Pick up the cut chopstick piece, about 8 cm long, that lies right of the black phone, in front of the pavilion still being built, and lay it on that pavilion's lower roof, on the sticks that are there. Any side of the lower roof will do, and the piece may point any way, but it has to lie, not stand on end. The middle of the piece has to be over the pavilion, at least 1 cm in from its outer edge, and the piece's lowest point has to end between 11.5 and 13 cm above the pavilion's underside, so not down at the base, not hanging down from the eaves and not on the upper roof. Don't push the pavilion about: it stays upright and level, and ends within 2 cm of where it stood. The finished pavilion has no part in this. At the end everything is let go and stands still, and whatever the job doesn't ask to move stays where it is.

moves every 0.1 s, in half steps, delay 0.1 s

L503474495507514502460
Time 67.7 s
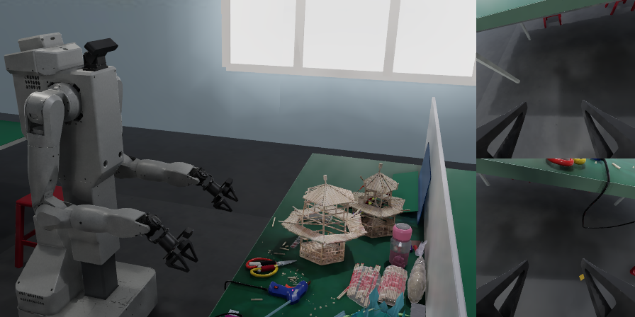C520 R460749631573562472473489404089e318718682 L499751766577562485467517407089e354717808 E500540

L509444489516528503460
L517420494521536501460
L528410508523534499471
L529408505523534499487
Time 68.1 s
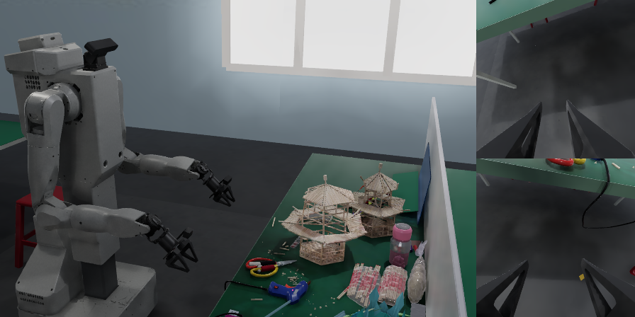C520 R460749631573562472473489404089e318718682 L498742762569568475448524418030e361714820 E500540

L522412497523538501500
L520414496523538501500e602440602
L523408499525540500500e610428599
L526402502527542500500e618414599
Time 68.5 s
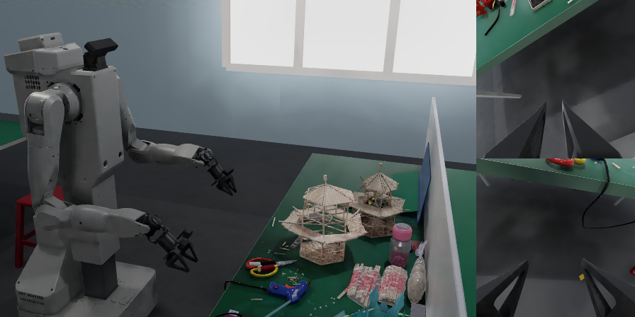C520 R460749631573562472473489404089e318718682 L499730759560573467429530436026e376706836 E500540

L528396502527542500500e622404593
L528394502527542500500e626394584
L528390502527544500500e625386575
L530388503527544500500e621382562
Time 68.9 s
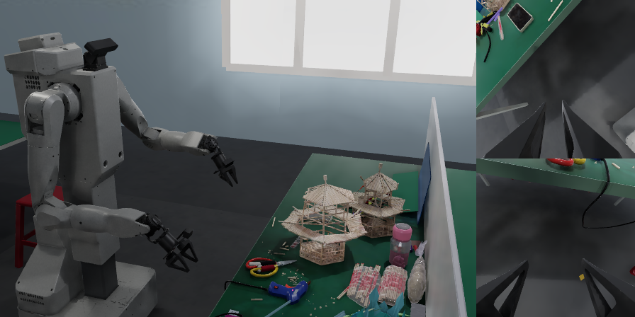C520 R460749631573562472473489404089e318718682 L499716756549579463415534460026e393693848 E500540

L530386503527544500500e615380549
L529386499527546500500e610380536
L527384498530548501500e609382524
L527406504523536499500e583408517
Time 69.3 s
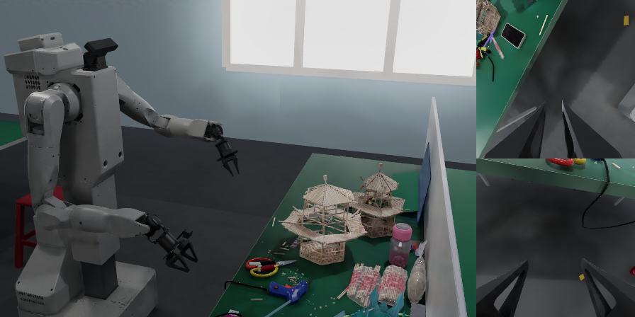C520 R460749631573562472473489404089e318718682 L501704753540583462408536483026e408679854 E500540

L526428509516522499500e559432513
L523450514511512496500e537454509
L521470512504502494500
L511492509
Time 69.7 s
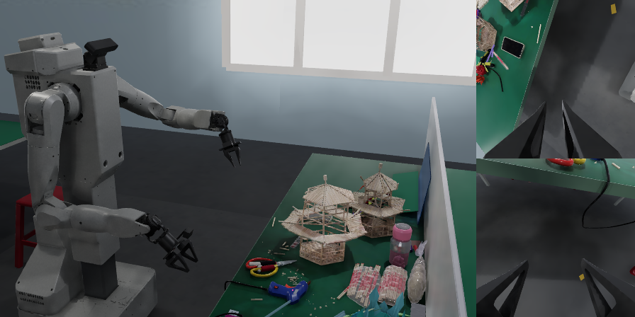C520 R460749631573562472473489404089e318718682 L504693754538585464408539495026e415670855 E500540

L501508504
L504504505
L506498504
L506498504
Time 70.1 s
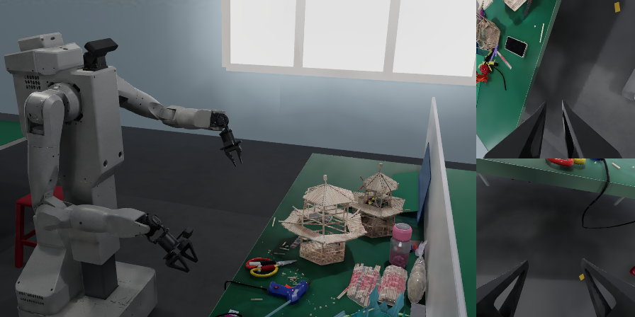C520 R460749631573562472473489404089e318718682 L504694754537586464408538495026e417670855 E500540

L503498503
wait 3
B505501494
B509502488
B514503484
B517504481
B519505481
B519505481
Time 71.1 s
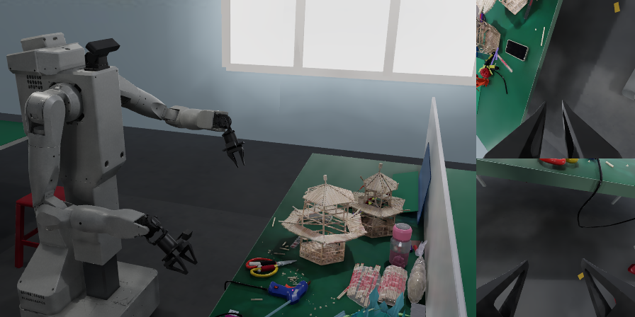C520 R459749626572562469469489405089e319718682 L508694748536586463408538498026e423670852 E500540

B519505481
B519505481
B519505481
B519505481
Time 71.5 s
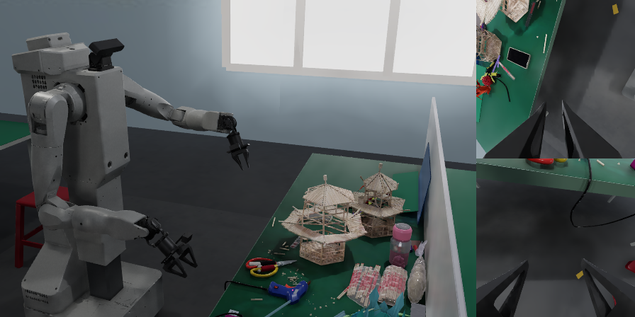C520 R459749621571562467466489407089e321718683 L513694741535586462408538502026e432670848 E500540

B519505481
B519505481
B519505481
B519505481
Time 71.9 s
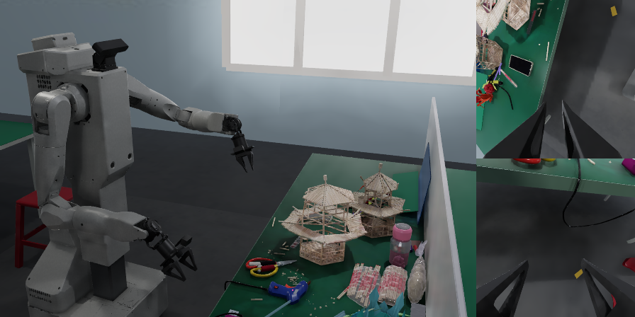C520 R459749616569562464462489408089e323718683 L517694733533586461408538506026e441670843 E500540

B519505482
B519505482
B519505482
B519505481
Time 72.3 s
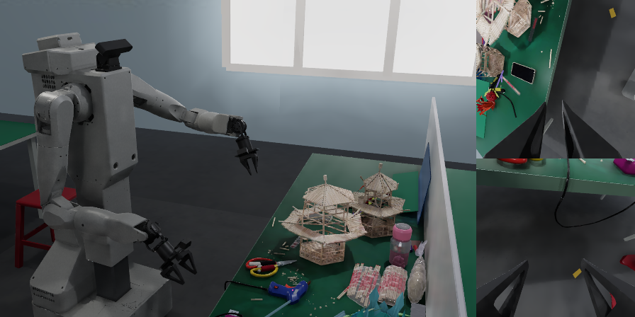C520 R459749610568562461459489410089e326718683 L521694726532586459408538509026e449670839 E500540

B519505481
B519505481
B519505481
B518505481
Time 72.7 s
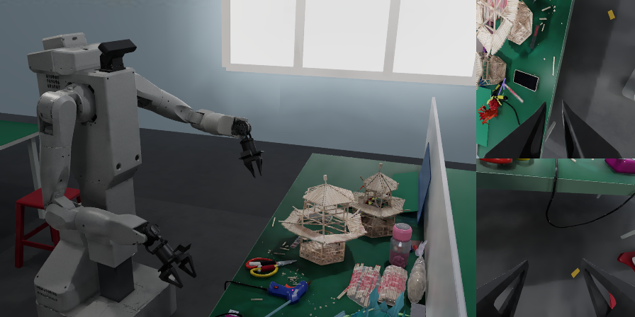C520 R458749605566562458455489411089e328718682 L525694718530586458408538513026e457670834 E500540

B514504487
B509503492
B505503497
hold
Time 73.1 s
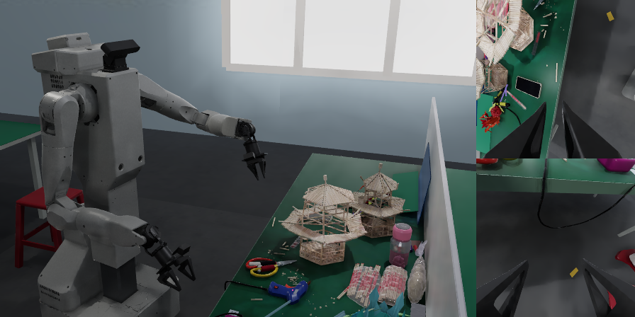C520 R458749602565562457453489413089e330718682 L528694712529586457409538515026e463670830 E500540

hold
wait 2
L511524487502500508500
L522546473502502515500
L529560462502502520500
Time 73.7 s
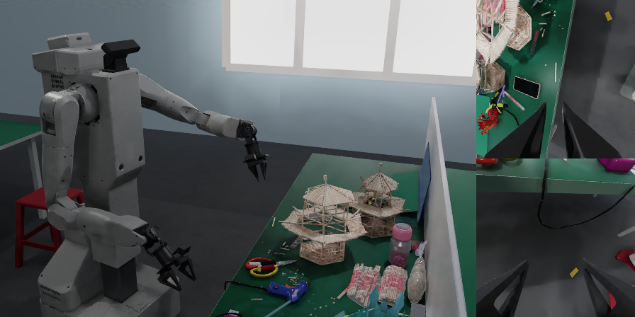C520 R458749602565562457453489413089e330718682 L530700711524588459407533516026e464671827 E500540

L527556459501502518500
L525548464502502515500
L527548463502502515500
L529552462503500517500
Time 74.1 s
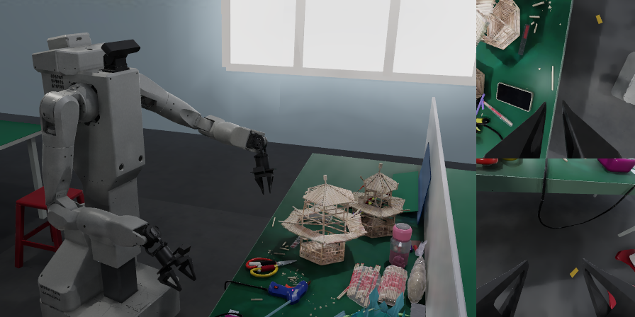C520 R458749602565562457453489413089e330718682 L534711705513591460404521518026e467674816 E500540

L527550463503500517500
L519548466502502515500
L519544473501502513500
L517538478500500512500e502514448
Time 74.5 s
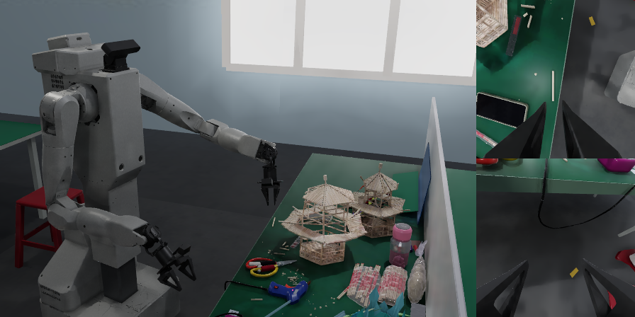C520 R458749602565562457453489413089e330718682 L539721700503592462403511519026e469676805 E500540

L511528482501500509500e500512461
L504524486
L498524492
L501522497
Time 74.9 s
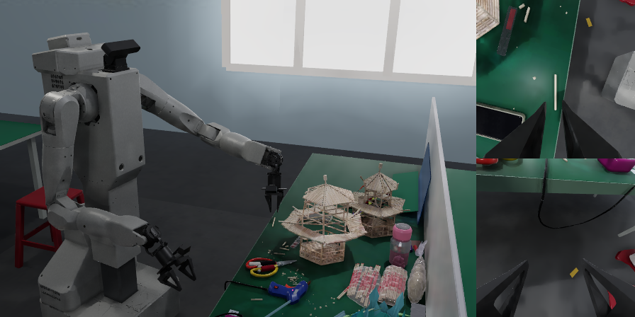C520 R458749602565562457453489413089e330718682 L540726697499593462402507520026e469678799 E500540

L500520500
L502518499
L499518498
L499520498
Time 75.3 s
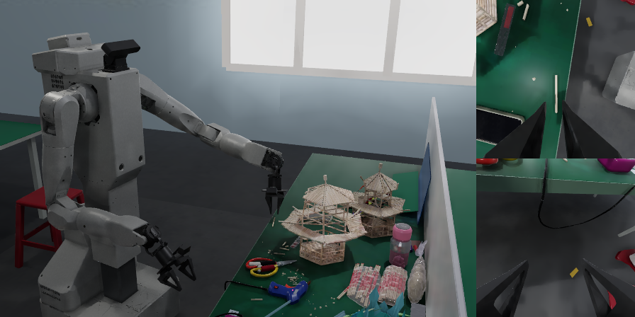C520 R458749602565562457453489413089e330718682 L541729697499593462402507520026e469678798 E500540

L499518498
L499512498
L499506498
hold
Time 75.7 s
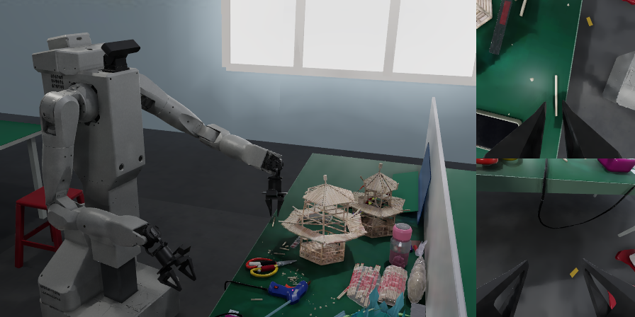C520 R458749602565562457453489413089e330718682 L541730697499592462402507520026e468679798 E500540

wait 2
L497510499
L497516499
L497518499499498498500
L497516499
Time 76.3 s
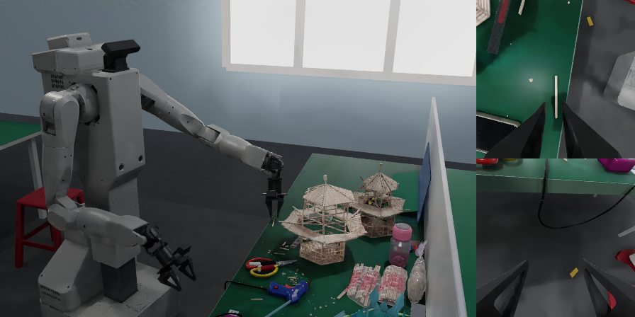C520 R458749602565562457453489413089e330718682 L541733697500592462402508519026e468680797 E500540

L496516500
L497514499
L501508497
hold
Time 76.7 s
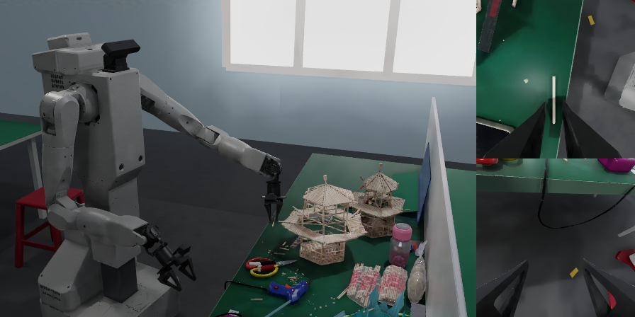C520 R458749602565562457453489413089e330718682 L540736697500592462402508519026e467681797 E500540

hold
hold
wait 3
L501500502500500500480
L501500502500500500480
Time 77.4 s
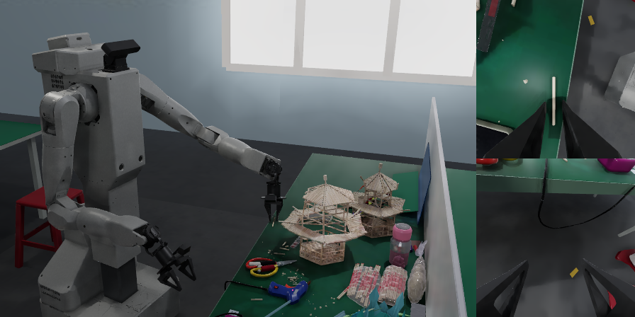C520 R458749602565562457453489413089e330718682 L540736696500592462402508519016e467681797 E500540

L500500500500500500491
hold
hold
hold
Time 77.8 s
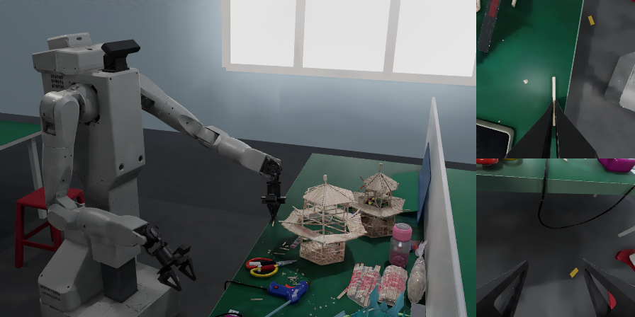C520 R458749602565562457453489413089e330718682 L540736696500592462402508519003e467681797 E500540

L499476498
L500452496
L499428478497506488500
L500414461494508478500
L496402445491512473500
L492402442492512475500
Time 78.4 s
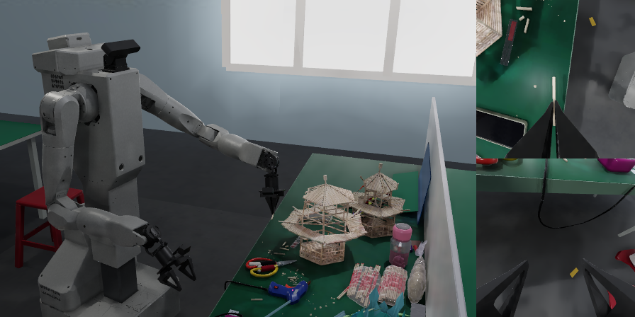C520 R458749602565562457453489413089e330718682 L539722691507591459405518524003e469679798 E500540

L493406437491512473500
L497408432490512471500
L506428431492510475500
L507448429493510481500
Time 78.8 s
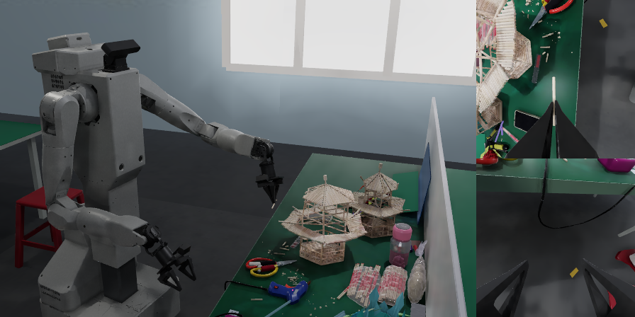C520 R458749602565562457453489413089e330718682 L539705679521586453412537528003e471676795 E500540

L508458430495510484500
L515470431496508486500
L523474429495506484500
L525478428494506485500
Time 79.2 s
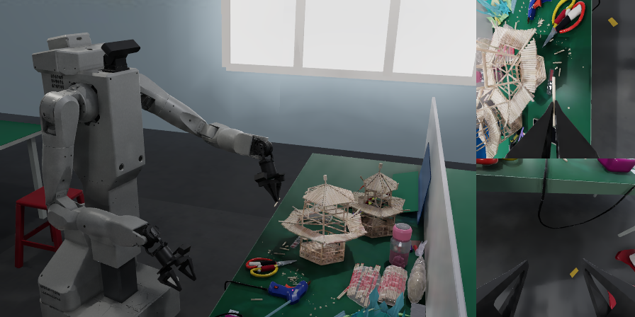C520 R458749602565562457453489413089e330718682 L543699666527582449418547532003e473674786 E500540

L522480427495508487500
L522484431495506487500
L524484438496506489500
L511488459498504492500
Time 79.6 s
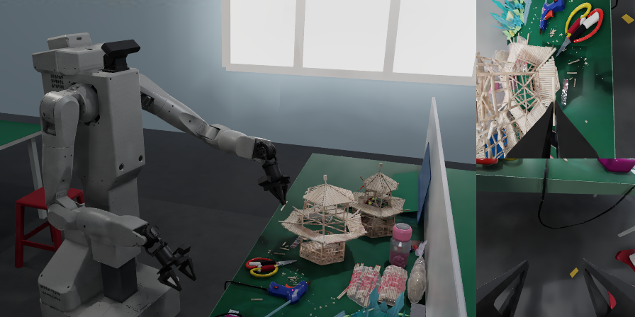C520 R458749602565562457453489413089e330718682 L547697654532577445424555533003e474673776 E500540

L516496472
L522502478
L524508481
L517502478
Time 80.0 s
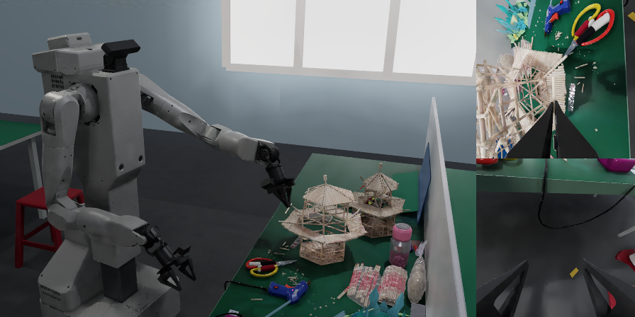C520 R458749602565562457453489413089e330718682 L551698650533577445424556533003e474671770 E500540

L512500481
L508498486
L503504494
L502510496
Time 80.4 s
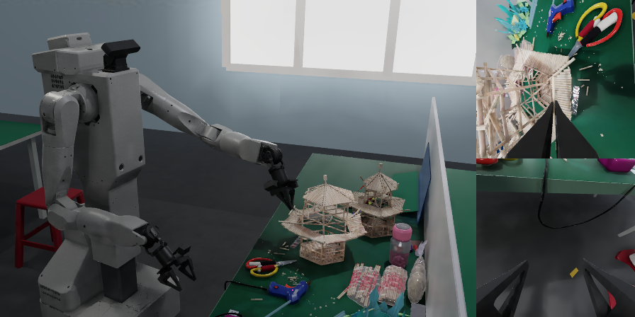C520 R458749602565562457453489413089e330718682 L553698647533576444425557533003e474670767 E500540

L501514497
L501516497
L498510497
L498504497
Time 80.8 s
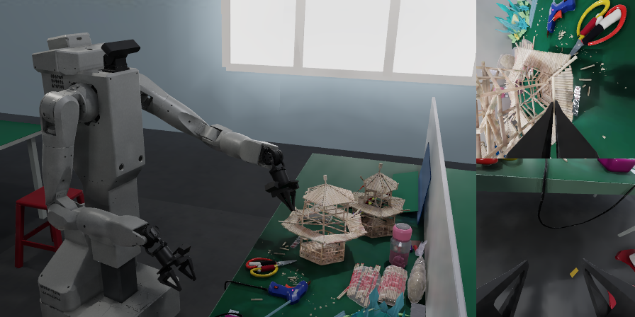C520 R458749602565562457453489413089e330718682 L554699647533576444425557533003e474670766 E500540

hold
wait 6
L502504499
L504512500497500499500
L502512499
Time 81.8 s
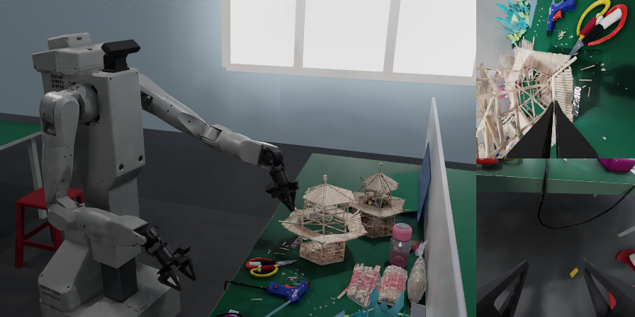C520 R458749602565562457453489413089e330718682 L554700646534575444426558533003e474670766 E500540

L498514501
L498514501
L500508500
L500504500
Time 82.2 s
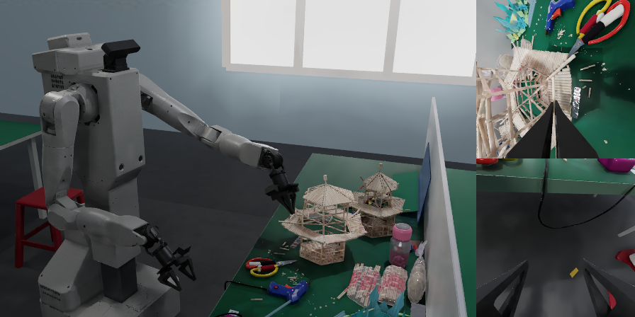C520 R458749602565562457453489413089e330718682 L554702647534575444426558533003e473671766 E500540

hold
hold
hold
L497502499500500500508
L500500500500500500508
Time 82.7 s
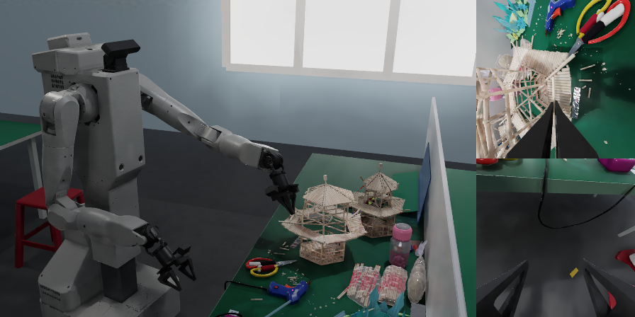C520 R458749602565562457453489413089e330718682 L554703647534575444425558533005e473671766 E500540

L500500500500500500505
hold
hold
hold
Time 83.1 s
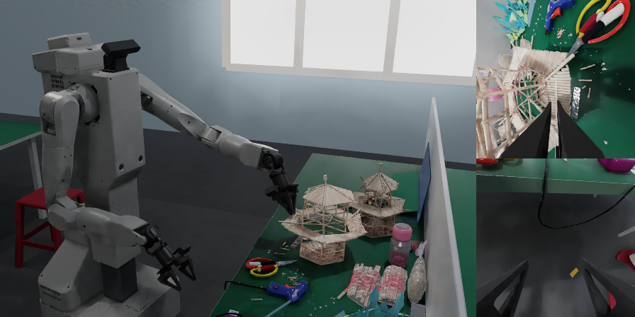C520 R458749602565562457453489413089e330718682 L554703647534576444425558533009e473671766 E500540

L494480506500500500540
L486462513500500500540
L469442530500500500540
L459438549500498500540
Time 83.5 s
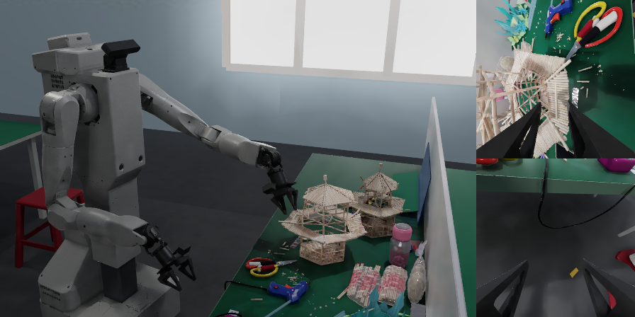C520 R458749602565562457453489413089e330718682 L550697648533575443426558534053e474671770 E500540

L464450549499498498537
L473478541502498499521
L479494531503498501507
L479496519
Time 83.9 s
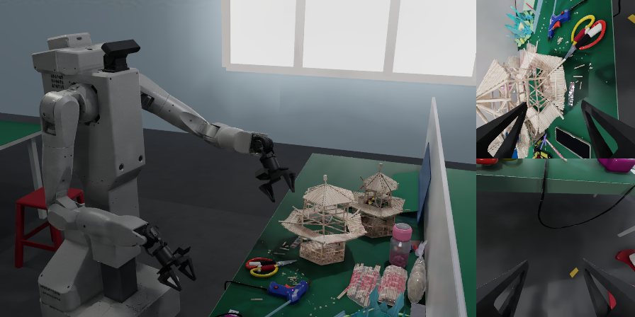C520 R458749602565562457453489413089e330718682 L544689655535575444426559532089e475672779 E500540

L483492515
L487492514
L490494515
L492496514
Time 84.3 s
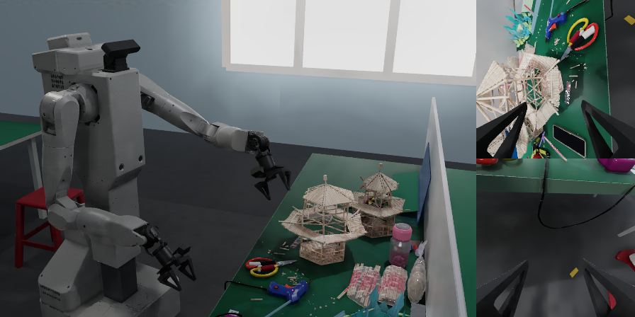C520 R458749602565562457453489413089e330718682 L541687657534575443426559533089e475672782 E500540

L492494514
L491492512
L496496509
L500500507
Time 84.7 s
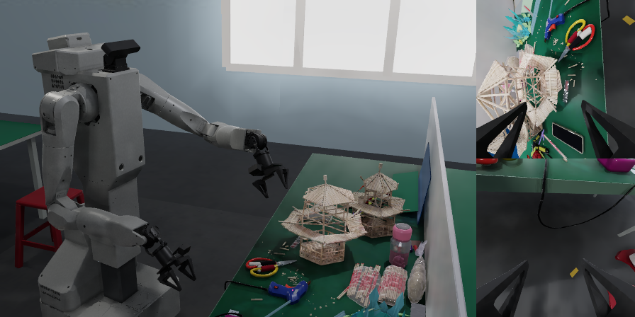C520 R458749602565562457453489413089e330718682 L539686658534575443426559533089e475672784 E500540

L500502504
L500502504
L502502503
L502502503
L502502503
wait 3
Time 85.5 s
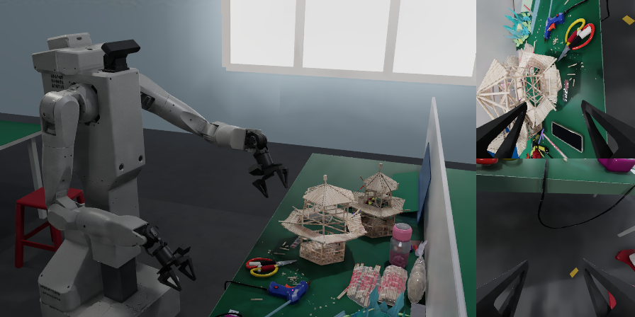C520 R458749602565562457453489413089e330718682 L539686659534575444426558533089e475672784 E500540

hold
hold
hold
hold
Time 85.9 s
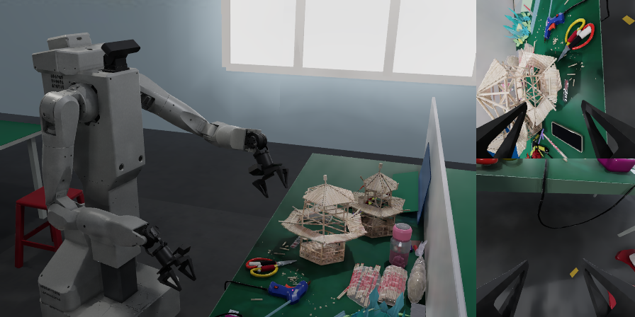C520 R458749602565562457453489413089e330718682 L539686659534575444426558533089e475672784 E500540

hold
hold
hold
hold
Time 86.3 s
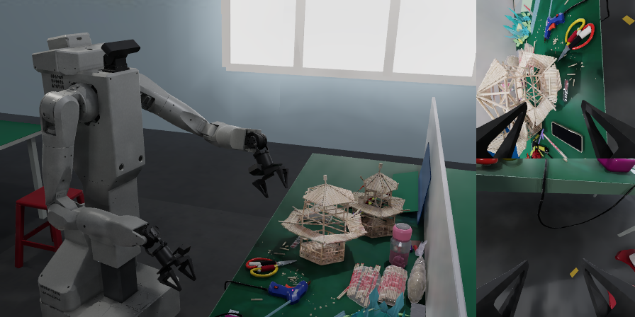C520 R458749602565562457453489413089e330718682 L539686659534575444426558533089e475672784 E500540

hold
hold
hold
hold
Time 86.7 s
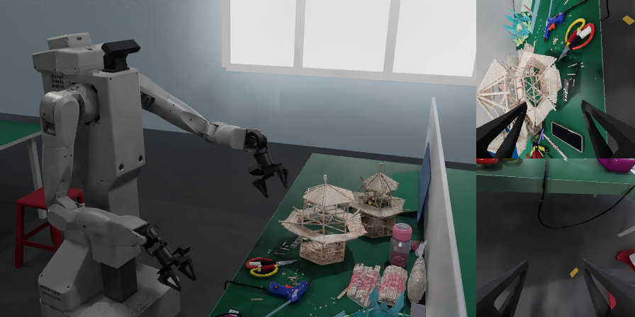C520 R458749602565562457453489413089e330718682 L539686659534575444426558533089e475672784 E500540

done
